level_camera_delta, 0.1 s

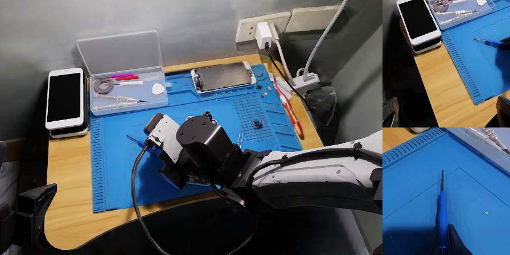R -57 533 205, -69 60 40, 50 0 87, 8. L -238 386 96, 15 71 69, 98 0 -22, 95. Camera 548, 2 90 44, 100 -3 0

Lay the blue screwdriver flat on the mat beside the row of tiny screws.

R499498501501500501516 L500500500500500500501
